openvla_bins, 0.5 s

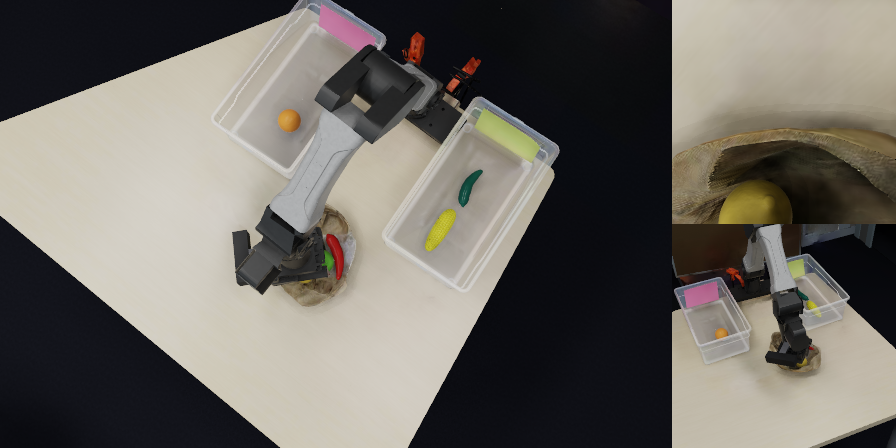R -22 72 1074, 8 32 94, -14 -93 33, 38. Camera 1092, 0 -17 -99

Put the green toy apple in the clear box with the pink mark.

124 86 77 139 117 147 113
